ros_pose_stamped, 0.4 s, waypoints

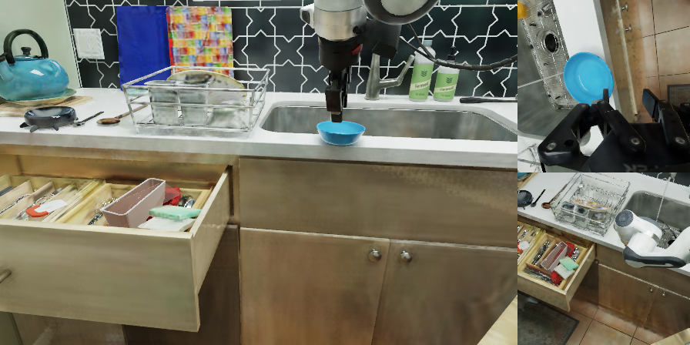R 510 109 96, 18 -35 -92, -46 80 -40, 51. Camera 40 709 271, 71 -58 -39, -63 -78 0
pose: {position: {x: 0.5104, y: 0.1094, z: 0.0962}, orientation: {x: -0.250, y: 0.947, z: -0.197, w: 0.045}}
gripper: {position: 0.0508}

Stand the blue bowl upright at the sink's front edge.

pose: {position: {x: 0.5241, y: 0.0996, z: 0.0800}, orientation: {x: -0.294, y: 0.927, z: -0.221, w: 0.071}}
gripper: {position: 0.0509}
